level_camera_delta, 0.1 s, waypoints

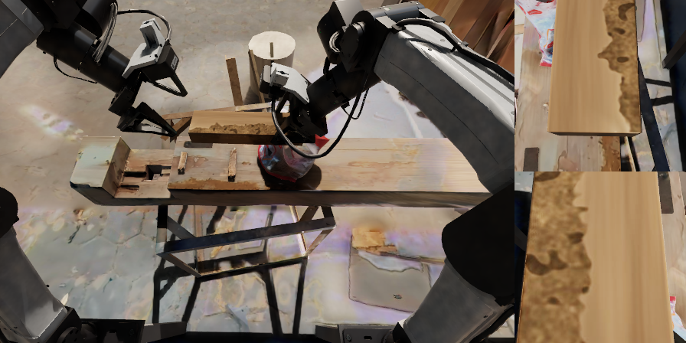R 36 371 315, -66 75 2, 4 2 100, 56. L -154 327 323, 67 75 -3, -4 -1 -100, 97. Camera 585, -1 86 50, 100 1 0

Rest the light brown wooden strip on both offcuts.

R501499499500500500459 L540518500500501501499
